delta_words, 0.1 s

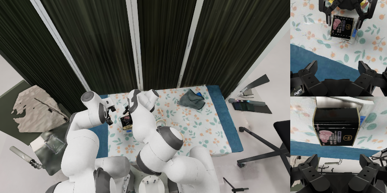R -167 1112 497, -67 70 -24, 34 0 -94, 85. L -266 1007 461, 11 99 9, 47 2 -88, 85. Camera 1233, -2 85 53, 100 2 0

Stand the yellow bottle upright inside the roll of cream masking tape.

R up 1 away 3 tipaway 0 L right 0
